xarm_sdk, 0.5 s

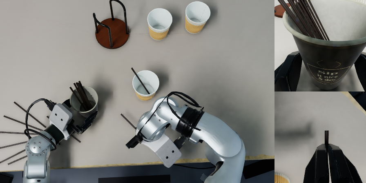R 237 -43 42, 1 1 -100, -70 72 1, 3. L 328 124 41, 74 -63 -26, -65 -76 1, 61. Camera 65 -18 939, 32 0 -95, 1 -100 0
right.set_servo_cartesian([237.3, -43.0, 41.7, 179.6, 0.8, -135.8])
right.set_gripper_position(30)
left.set_servo_cartesian([328.0, 124.1, 41.4, 177.6, -75.1, -37.9])
left.set_gripper_position(634)

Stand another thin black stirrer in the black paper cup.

right.set_servo_cartesian([238.9, -42.7, 44.9, 180.0, 1.4, -136.0])
right.set_gripper_position(0)
left.set_servo_cartesian([327.9, 124.3, 41.4, 177.6, -75.1, -37.9])
left.set_gripper_position(604)
